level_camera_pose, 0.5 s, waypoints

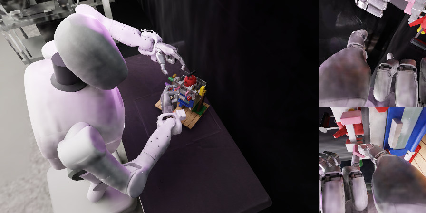R 84 864 705, 65 -7 76, 54 74 -39, 5, tips -43 -87 190, -43 -100 191, -27 -77 96, -7 -80 91, 11 -88 81. L 62 754 724, 27 54 -80, 96 -26 15, 68, tips -57 57 196, -57 137 197, -27 77 97, -6 80 92, 12 87 83. Camera 1063, -1 83 56, 100 1 0
R521716426565493576554574461005t500500500i500500500m500500500r500500500l500500500 L516688431527554420596474515068t500500500i500500500m500500500r500500500l500500500

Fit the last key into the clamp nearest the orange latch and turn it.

R521716426564492577567555450000 L516688431527554420596474514070t500501500i501499500
